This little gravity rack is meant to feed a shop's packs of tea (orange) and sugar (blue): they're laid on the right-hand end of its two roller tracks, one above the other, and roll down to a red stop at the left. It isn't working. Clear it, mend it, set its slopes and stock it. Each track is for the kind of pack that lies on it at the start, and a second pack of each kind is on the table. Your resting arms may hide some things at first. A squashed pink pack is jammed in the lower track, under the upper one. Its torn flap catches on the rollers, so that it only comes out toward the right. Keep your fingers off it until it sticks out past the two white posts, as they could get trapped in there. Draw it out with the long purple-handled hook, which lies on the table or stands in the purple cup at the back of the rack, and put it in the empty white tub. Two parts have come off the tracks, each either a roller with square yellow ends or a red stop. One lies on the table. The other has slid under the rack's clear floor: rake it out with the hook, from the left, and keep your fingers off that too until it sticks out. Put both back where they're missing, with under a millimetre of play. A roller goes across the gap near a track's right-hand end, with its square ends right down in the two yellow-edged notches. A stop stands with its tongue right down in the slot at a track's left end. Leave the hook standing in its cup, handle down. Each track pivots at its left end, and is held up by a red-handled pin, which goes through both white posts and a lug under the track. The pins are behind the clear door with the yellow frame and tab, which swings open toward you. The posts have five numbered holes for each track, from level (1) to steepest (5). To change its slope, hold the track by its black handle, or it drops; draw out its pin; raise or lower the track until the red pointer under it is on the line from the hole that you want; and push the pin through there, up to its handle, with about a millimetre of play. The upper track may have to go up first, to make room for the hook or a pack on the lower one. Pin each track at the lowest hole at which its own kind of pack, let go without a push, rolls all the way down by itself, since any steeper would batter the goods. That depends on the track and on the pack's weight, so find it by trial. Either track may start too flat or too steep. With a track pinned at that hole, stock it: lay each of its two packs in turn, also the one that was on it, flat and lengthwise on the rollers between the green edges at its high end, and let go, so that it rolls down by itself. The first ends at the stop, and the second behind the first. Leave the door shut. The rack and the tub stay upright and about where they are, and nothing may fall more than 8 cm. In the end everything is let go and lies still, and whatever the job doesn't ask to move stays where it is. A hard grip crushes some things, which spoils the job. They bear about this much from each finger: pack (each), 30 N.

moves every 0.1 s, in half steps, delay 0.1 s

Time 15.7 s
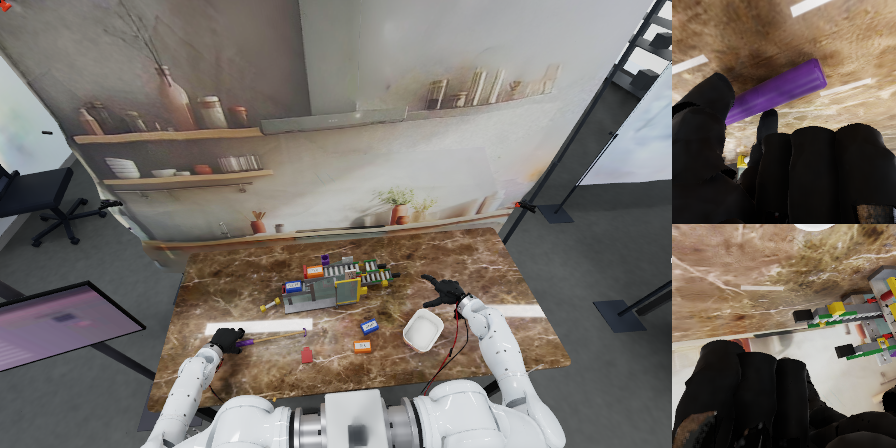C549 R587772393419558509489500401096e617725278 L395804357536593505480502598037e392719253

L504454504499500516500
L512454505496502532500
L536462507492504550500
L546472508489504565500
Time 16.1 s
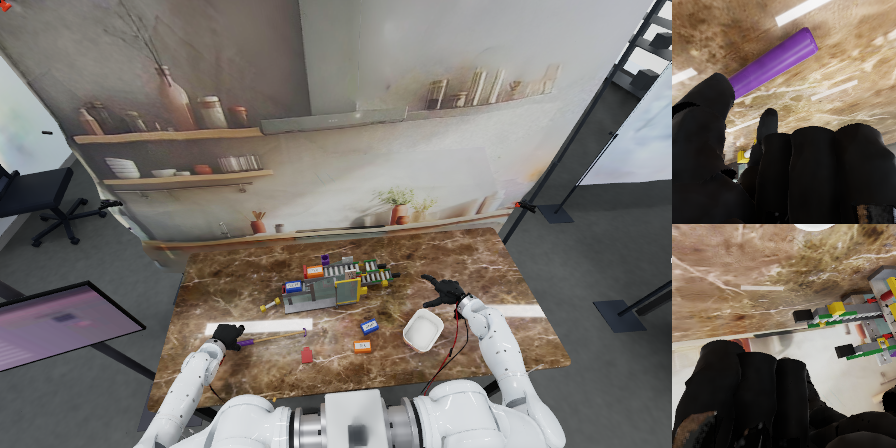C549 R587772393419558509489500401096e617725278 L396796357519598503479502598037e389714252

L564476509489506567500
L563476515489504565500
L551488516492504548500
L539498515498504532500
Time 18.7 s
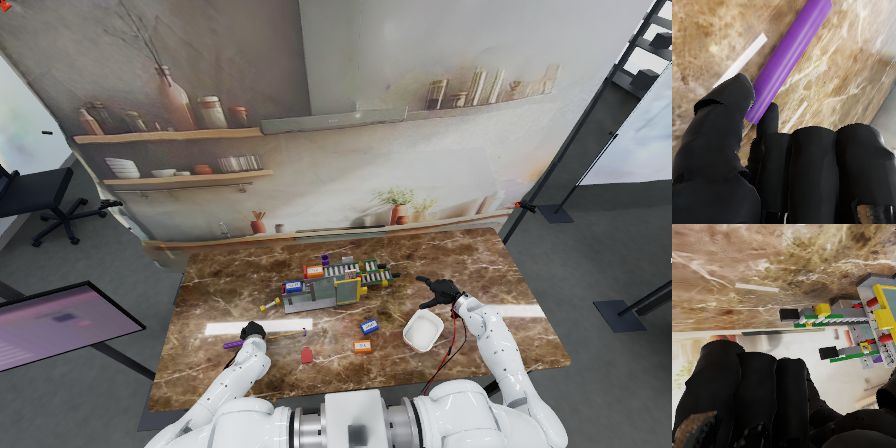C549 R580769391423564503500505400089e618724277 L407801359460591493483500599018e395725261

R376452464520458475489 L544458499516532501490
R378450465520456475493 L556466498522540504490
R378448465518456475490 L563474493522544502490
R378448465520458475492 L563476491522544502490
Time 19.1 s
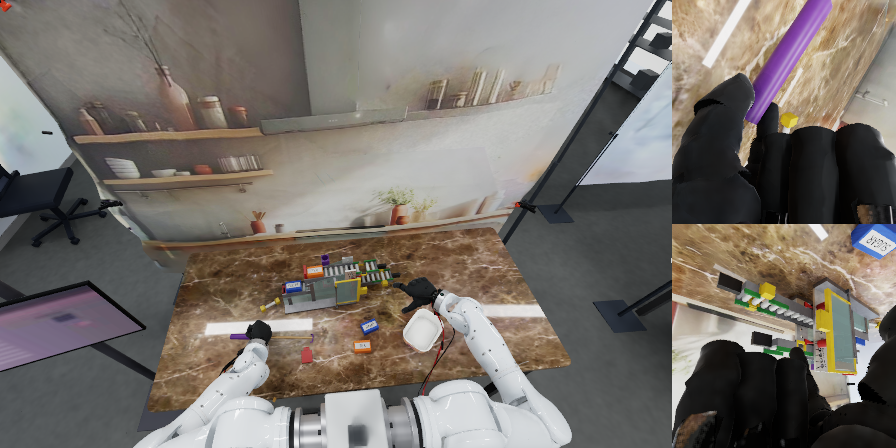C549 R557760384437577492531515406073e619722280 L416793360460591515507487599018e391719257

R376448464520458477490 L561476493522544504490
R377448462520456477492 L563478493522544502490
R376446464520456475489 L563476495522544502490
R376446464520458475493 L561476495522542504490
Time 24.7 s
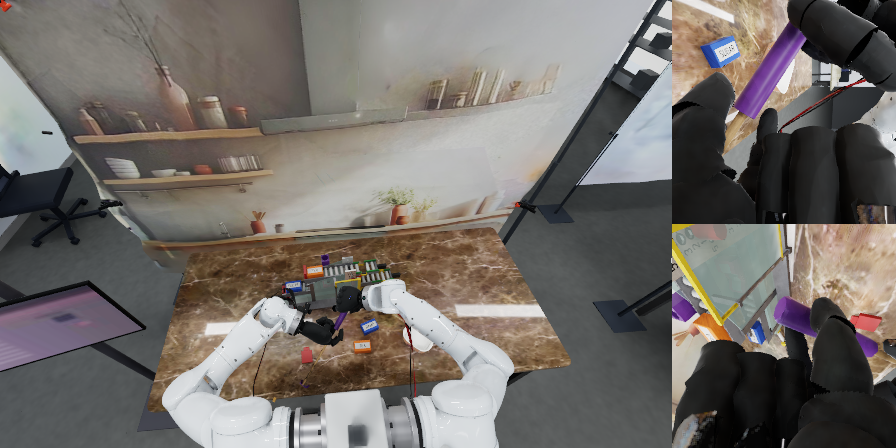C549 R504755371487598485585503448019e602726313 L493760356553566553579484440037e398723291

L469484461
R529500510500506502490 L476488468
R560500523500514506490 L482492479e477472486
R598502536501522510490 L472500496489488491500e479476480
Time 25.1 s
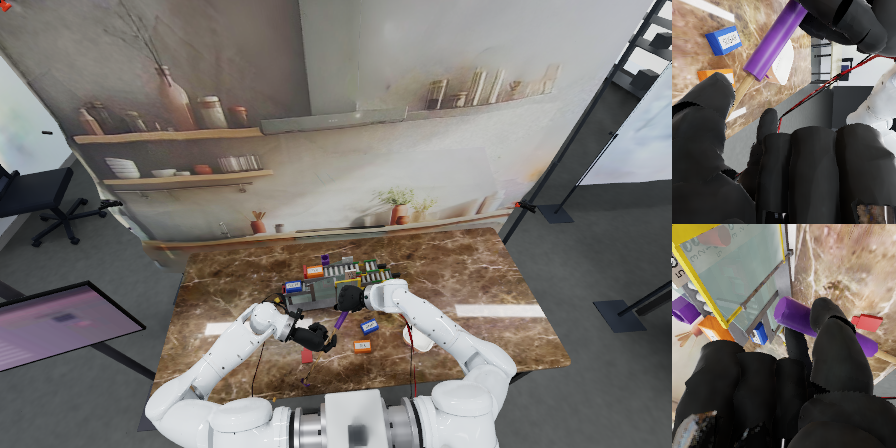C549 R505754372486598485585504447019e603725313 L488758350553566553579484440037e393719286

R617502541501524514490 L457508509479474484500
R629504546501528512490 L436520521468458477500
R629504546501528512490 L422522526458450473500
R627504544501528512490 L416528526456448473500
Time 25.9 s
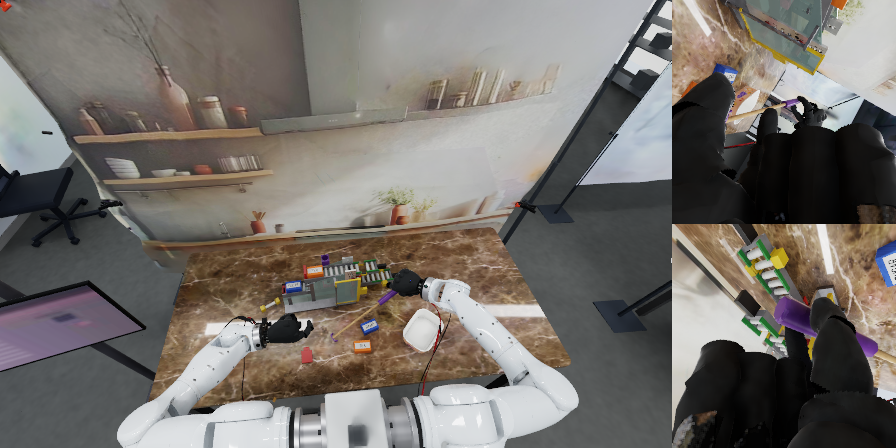C549 R552754390464593496559520422019e624710293 L464760359548571551580441507037e386712271

R629504544501528512490 L420526524458448471500
R631504546501526512490 L420524522456452471500
R631504546501528512490 L420524522454454468500
R627510548501528514490 L422522524451460464500
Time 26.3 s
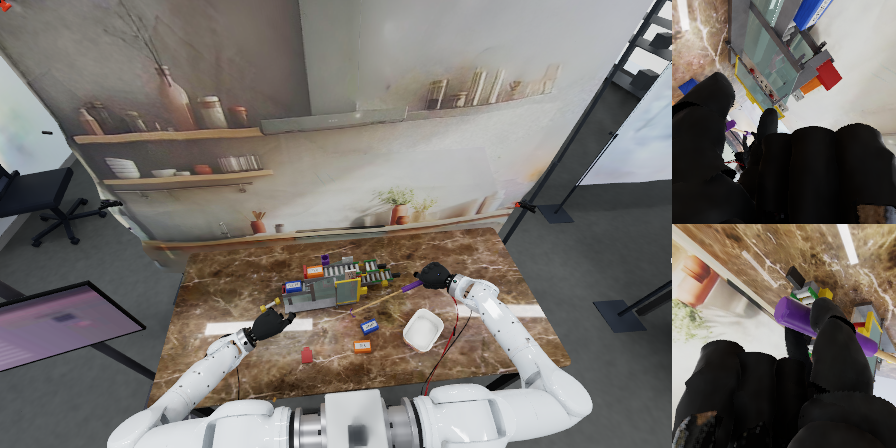C549 R580754400454589506538526412019e627706290 L446764366548576544548435559037e385708265

R621516547501526514490 L424522522449466460500
R590540551501528514490 L422520526451468460500
R562560553501528514490 L420520528449468460500
R522586550501526514490 L419518530449466460500
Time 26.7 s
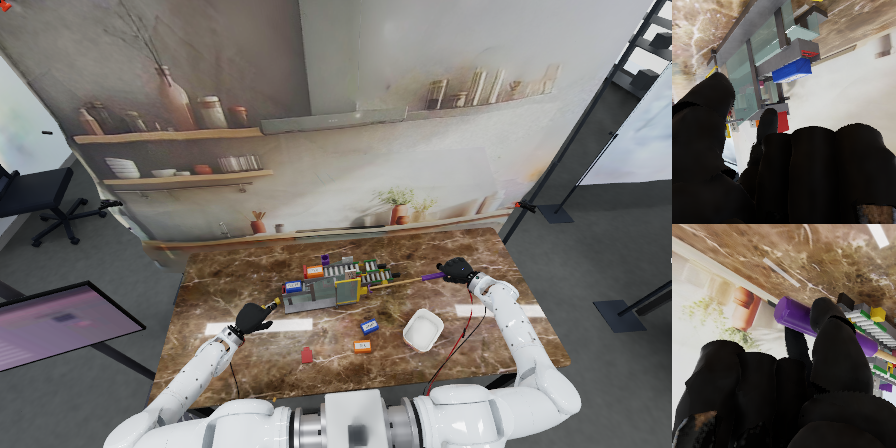C549 R601760410447583516518530406019e624711293 L430768371562573530511455588037e384707264

R504596552503528514490 L421512532451466460500
R479566544501516508490 L434510527458472467500
R467530538 L444508522468476471500
R472500530 L461506515478484478500
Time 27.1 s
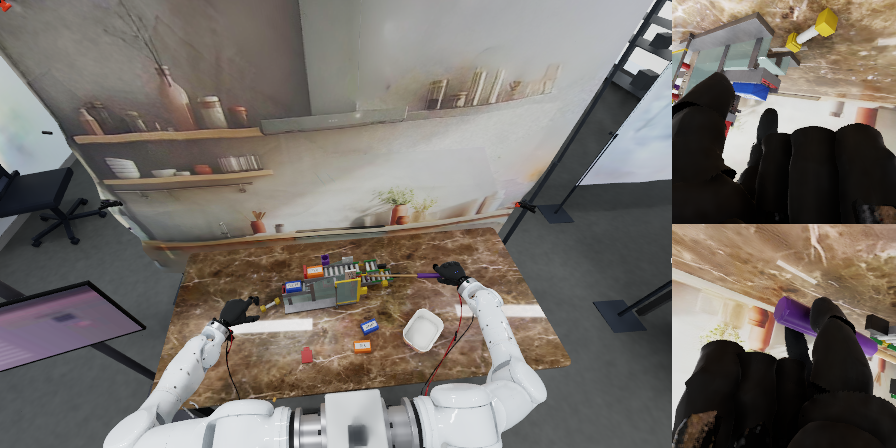C549 R600775419444579525502531405019e614722300 L415771377575563522481488597037e384707266

R479500518 L471506512483490487500
R491500509 L487500509492494493500
R496502504 L498498504
hold
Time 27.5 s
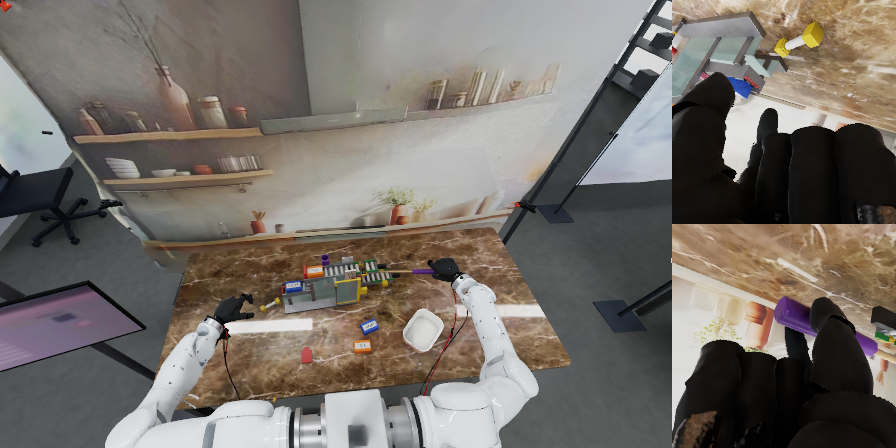C549 R596775423444579525502532405019e612723303 L410771379579558521474500596037e384708267

hold
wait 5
R498494498492498499490
R496488498484496497490
R469484506492492497490
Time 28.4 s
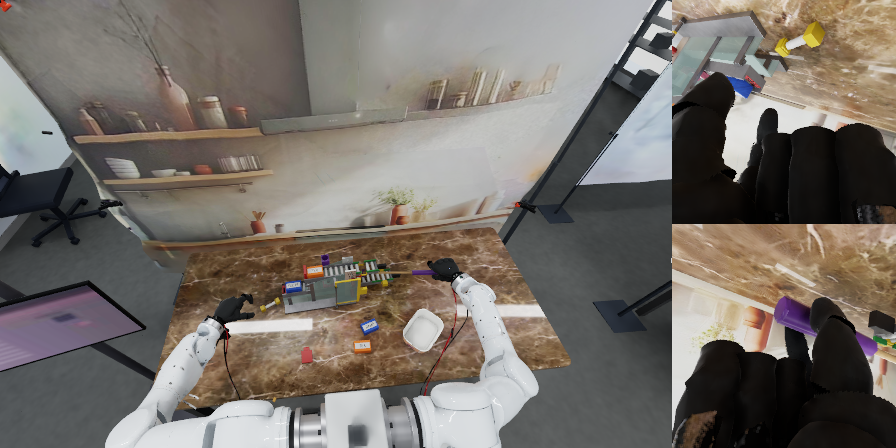C549 R596775422445581521503527404019e611723304 L411771379579558522474500596037e384708267

R445490512500490500490
R429500509500490500490
R429498511500492500490
R429496507500492500490
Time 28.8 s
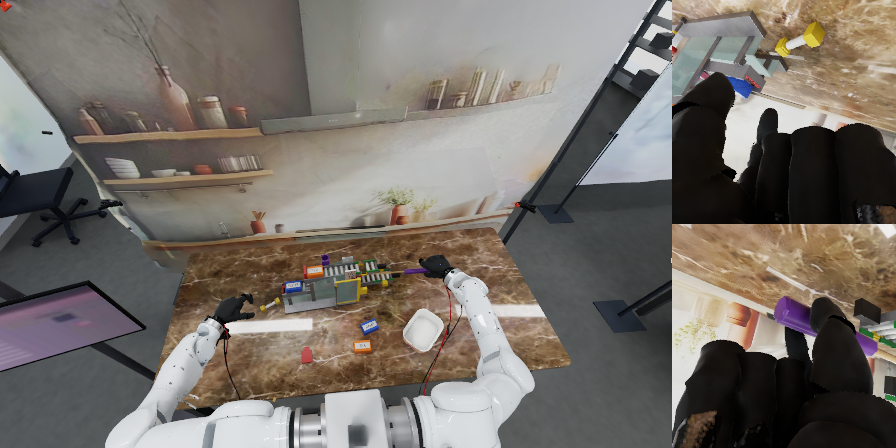C549 R586774424445582516509525404019e610723306 L411771379579558522474500596037e384708267

R428496500500494500490
R432496497
R432498493
R435500491500496502490
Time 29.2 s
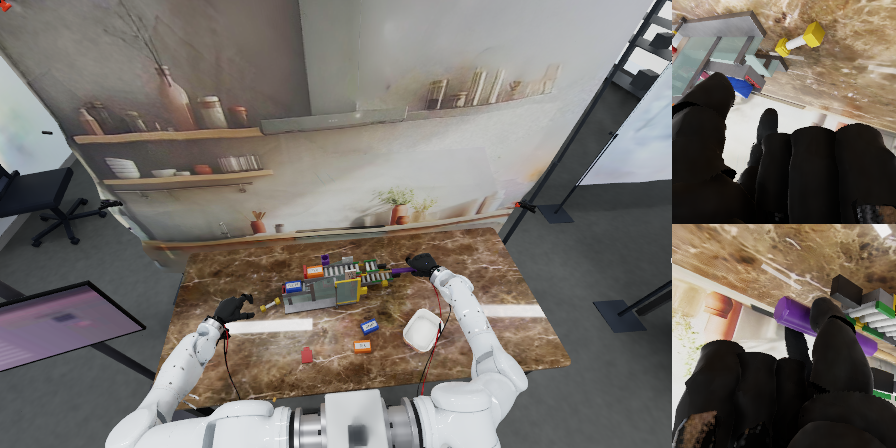C549 R573773425445582515511525404019e607726307 L411771379579558522474500596037e384708267

R435500491
R446500492
R454500492
R468500496
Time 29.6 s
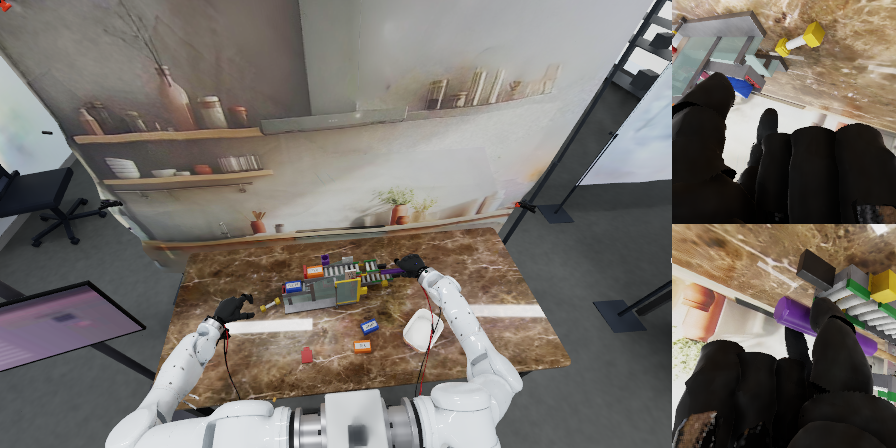C549 R561773423444582514512525404019e605728306 L411771379579558522474500596037e384708267

R476500496
R488506497
R494512498
R498516498
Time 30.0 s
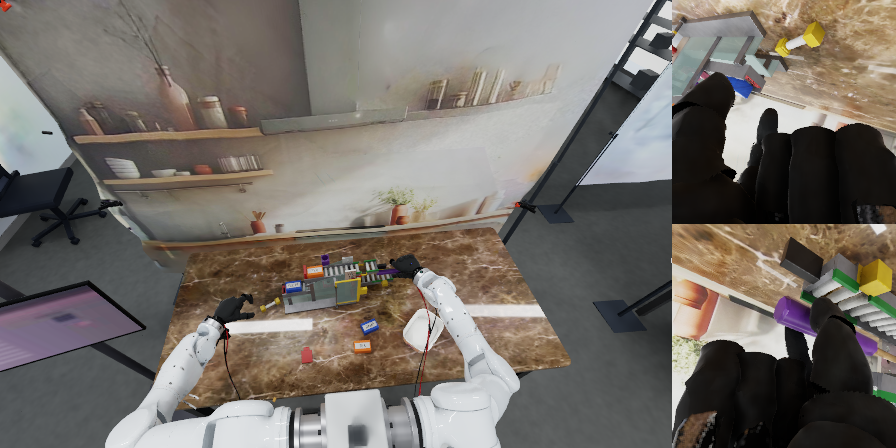C549 R557774423444582514513525404019e604729306 L411771379579558522474500596037e384708267

R500516498
R500514498
R500510500
R510506501
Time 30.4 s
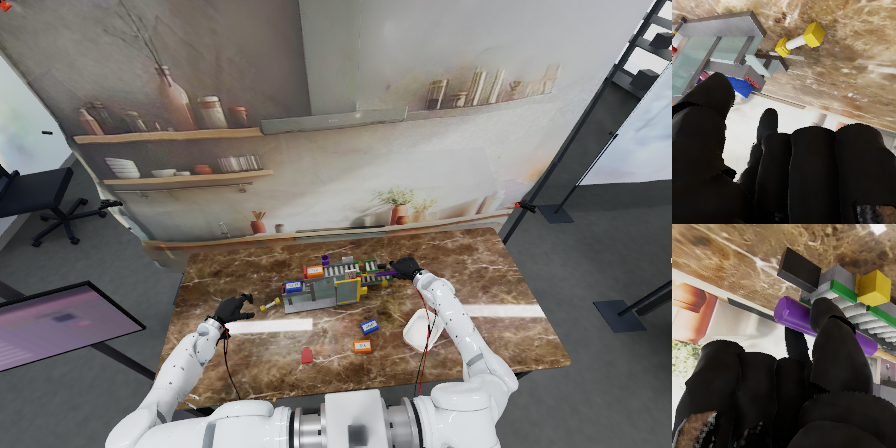C549 R557777423444582514513525404019e603730306 L411771379579558522474500596037e384708267

R520502502
R534500503
R544498505
R548498506
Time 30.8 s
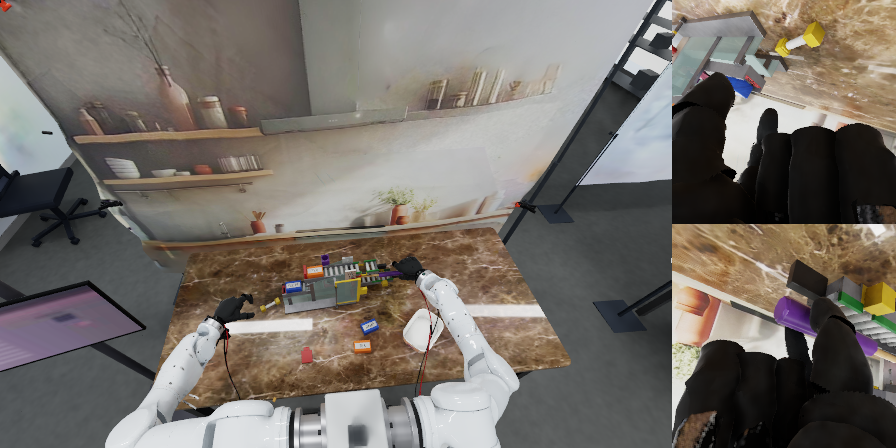C549 R562777423444582514513525404019e604729307 L411771379579558522474500596037e384708267

R548498506
R552498504500502500490
R556498504
R564498501500506500490
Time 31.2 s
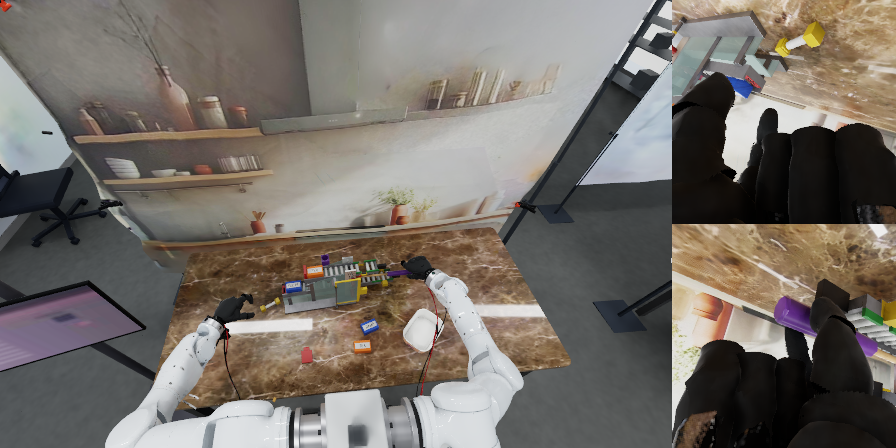C549 R571777424444582514513525404018e606727307 L411771379579558522474500596037e384708267

R568498499502506500490
R571500495500506500490
R573502496498506500490
R573498496500506500490
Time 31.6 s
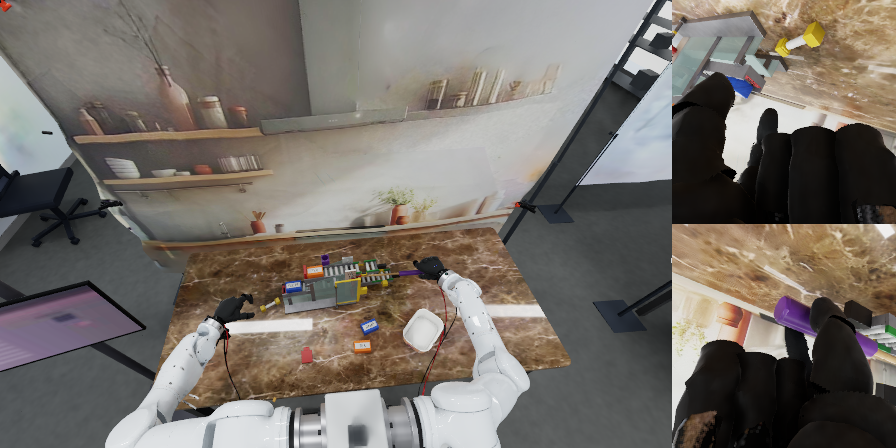C549 R583777424445582516509525404018e608725307 L411771379579558522474500596037e384708267

R573498496500506500490
R569500491500510500490
R569500485500512500490
R570500481500512500490
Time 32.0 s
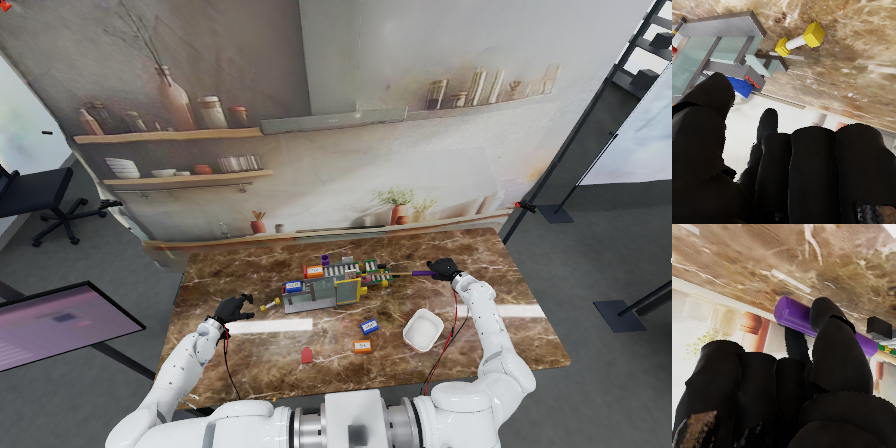C549 R596777423445582519505525403018e611722306 L411771379579558522474500596037e384708267

R570500481500512500490
R568500481500512500490
R568500479500512500490
R560500483500510500490
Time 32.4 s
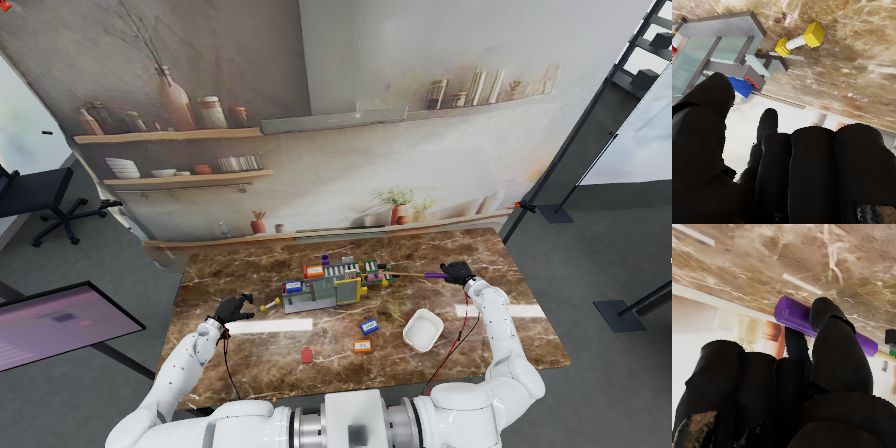C549 R610777419447582523497525403018e614721302 L411771379579558522474500596037e384708267

R551500486500508500490
R535498491500506500490
R527500492
R514500495
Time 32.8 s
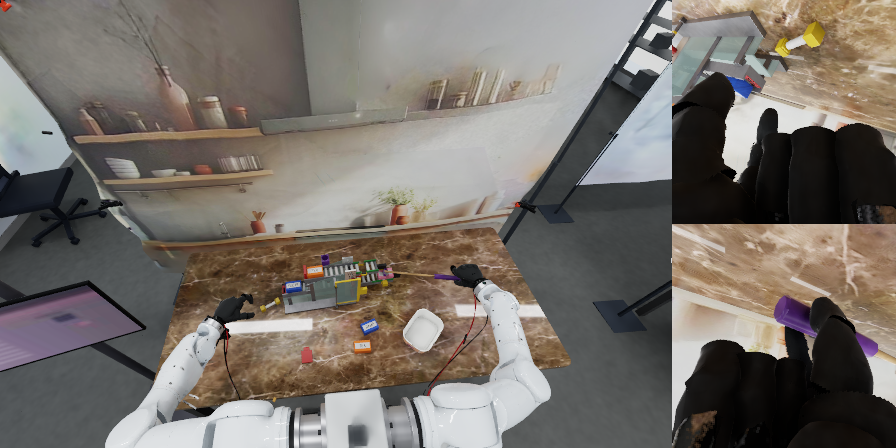C549 R620778416449582526491525404018e616719300 L411771379579558522474500596037e384708267

R506498496
hold
hold
hold
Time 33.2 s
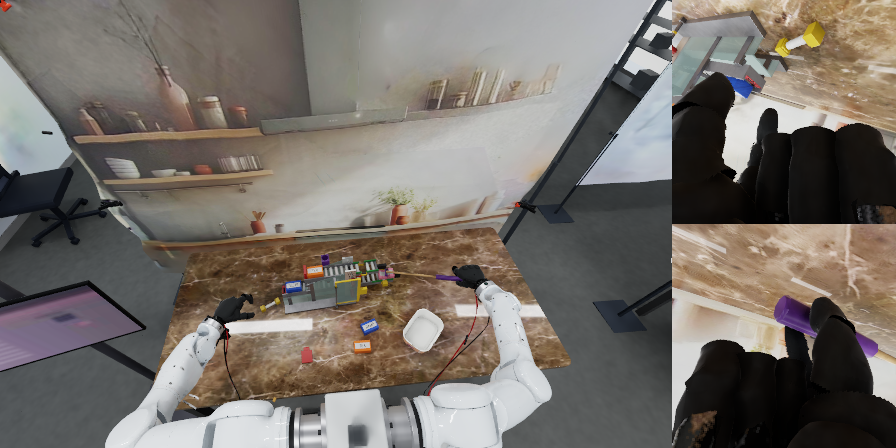C549 R621778416449582526491525404018e617719300 L411771379579558522474500596037e384708266

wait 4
R500488500 L526484496499494486500
R500478500 L553466492496488470500
R502478502 L584450482495484456500
R500486500 L602438480496480446500
R518492499 L614438475497482442500
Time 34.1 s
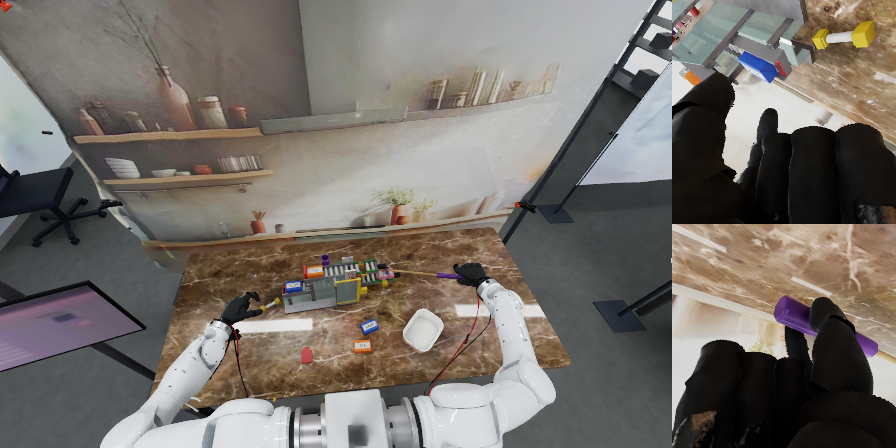C549 R621774416449582526491525404018e618718299 L422763378588536531463510593037e384706264

R536496499 L614438475497482442500
R553494494 L614436477495480441500
R555492490502502500490 L616432477495480439500
R498470468508502505490 L616430477497480440500
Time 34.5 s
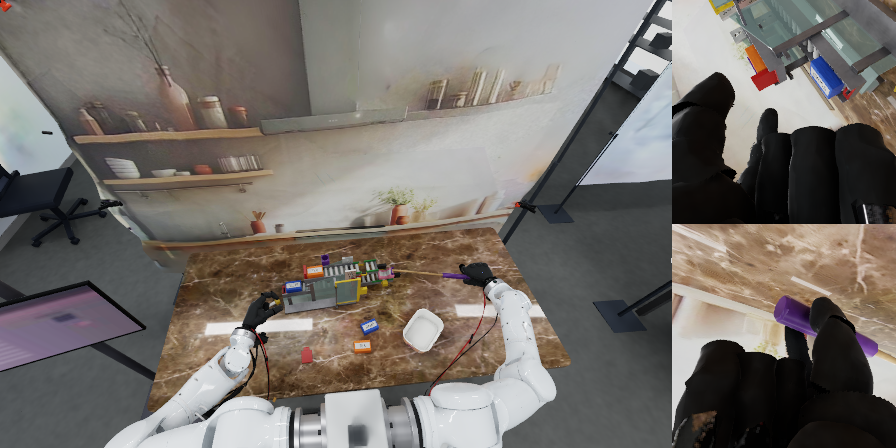C549 R628773415448582526491525404018e619716299 L444750374589499545457530585037e386710260

R438452447513500509490 L616430479497478440500e562598471
R399450430513492507490 L616430479497478438500e586614473
R395452426513492507490 L614428479497478436500
R395448428513494509490 L593446489498486454500
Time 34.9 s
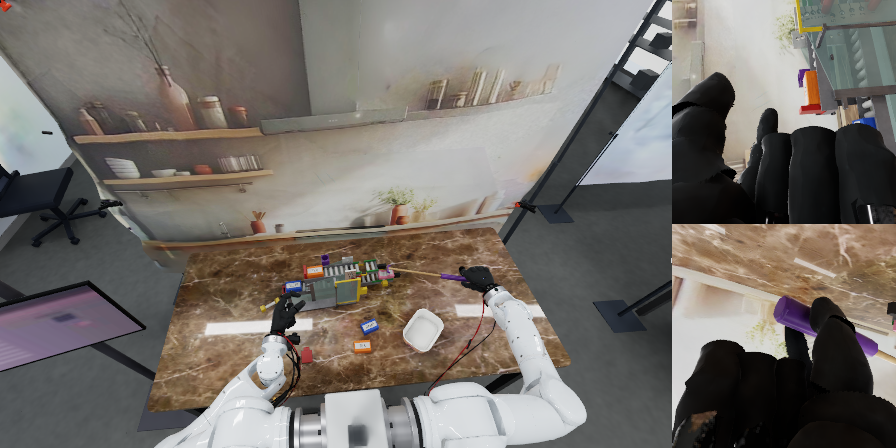C549 R621763407445576534488533406018e626711286 L464738371575468558459547578037e396726255

R393450426511494509490 L574460502500492470500
R393450426511494509490 L543476511501496486500
R395450428513494509490e498494428 L529488512
R401446428515496511490 L511496509
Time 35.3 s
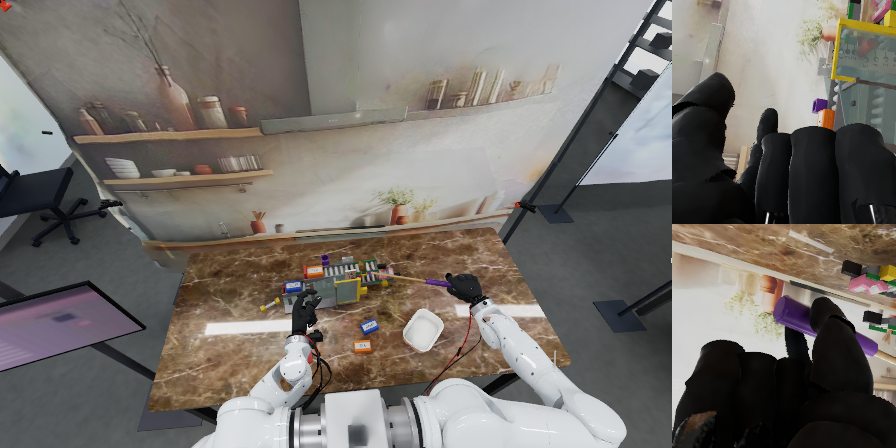C549 R597750392438567541488543411018e631697272 L479730370560453564467558574037e412740256

R407440433515498511490 L504500502
R400442440515498511490
R396448446515498511490
R387462461515496511490
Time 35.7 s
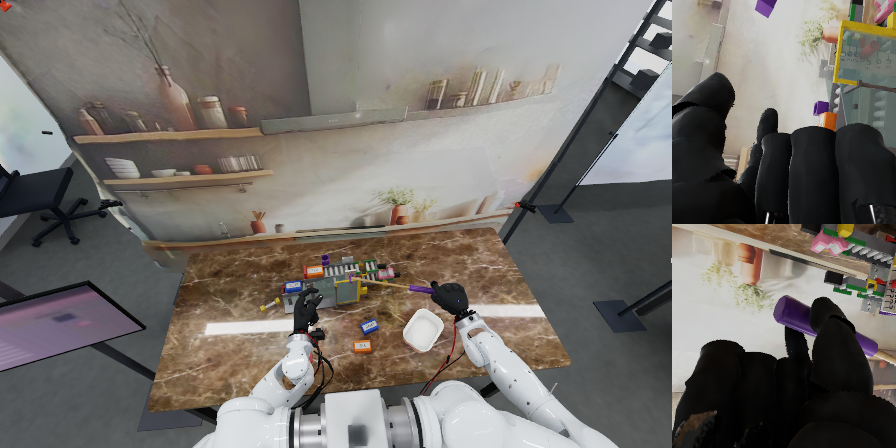C549 R580740380434559546486551415018e629701259 L480729371560452564467558575037e413741257

R380476475515496511490
R370488490515496511490e488558545
R366496500515494513490e468592548
R363498505515496513490
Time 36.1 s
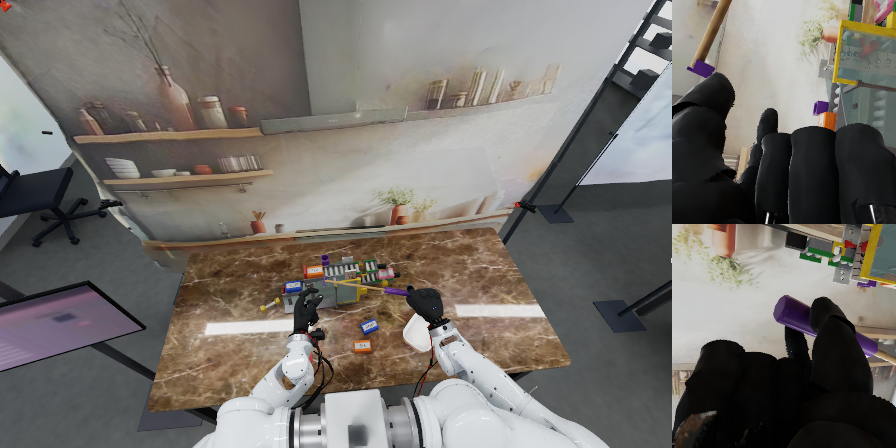C549 R554735375429548552484560422018e625709263 L480729371560452564467558575037e413741257

R363498507515496513490
R361498507515496515490
R365500508515496513490
R383502507511496511490
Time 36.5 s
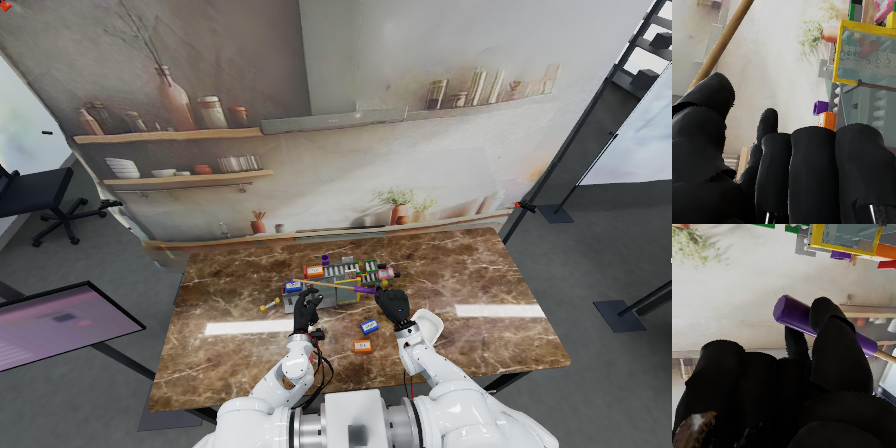C549 R527734376424535555480568429018e612731270 L480729371561452564466558575037e413741257

R403502507509498509490
R431502505508500505490
R450500502506498504490
R476500502
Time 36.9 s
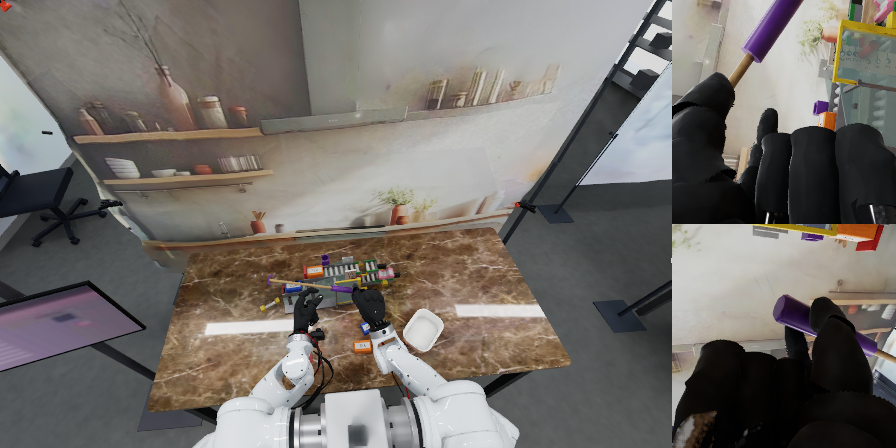C549 R509734377422528556478571433018e598742276 L480729371561453564466558575037e413741257

R492500501
hold
R496498498
R496498498
hold
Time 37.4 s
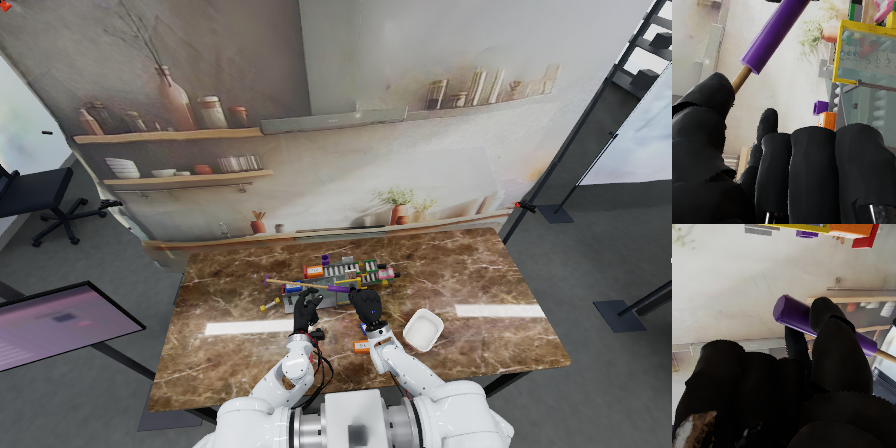C549 R507734377421527555477571434018e596743277 L480729371561453564466558575037e414741258

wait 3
L515496507500498502500
L531494512502496504500
L539490519
L538492523
